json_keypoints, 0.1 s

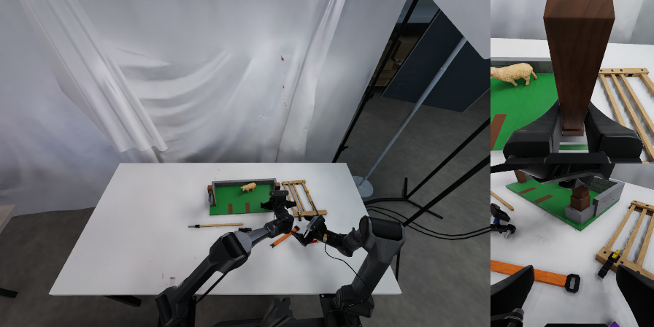R 323 -213 45, 62 60 -51, 70 -72 1, 100. L 449 -107 96, 86 2 -51, 3 -100 1, 24. Camera -99 50 967, 66 -1 -75, -2 -100 -1
{"right": {"points": [248.1, -285.4, 106.1, 280.8, -170.5, 45.0, 364.4, -256.3, 45.9]}, "left": {"points": [345.2, -108.9, 157.1, 449.1, -128.6, 96.3, 448.0, -84.7, 96.0]}}

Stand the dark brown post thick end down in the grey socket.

{"right": {"points": [248.2, -285.4, 106.0, 280.7, -170.5, 44.9, 364.3, -256.3, 45.7]}, "left": {"points": [345.5, -109.2, 142.7, 448.8, -116.7, 81.3, 448.3, -96.7, 81.3]}}
